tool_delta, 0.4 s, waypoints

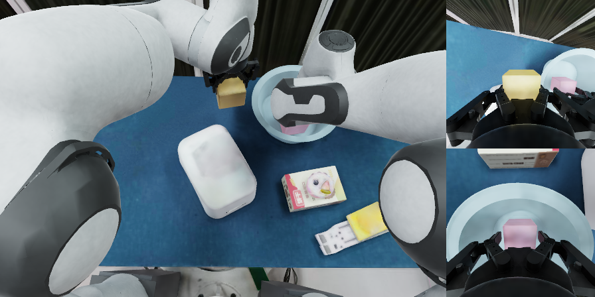R 223 785 411, 0 100 0, -98 0 -18, 85. L 22 669 440, 0 100 0, 98 0 18, 63. Camera 849, 1 93 37, 100 -1 0

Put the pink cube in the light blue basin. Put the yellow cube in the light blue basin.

R519485423500501500501 L503526497500500500460
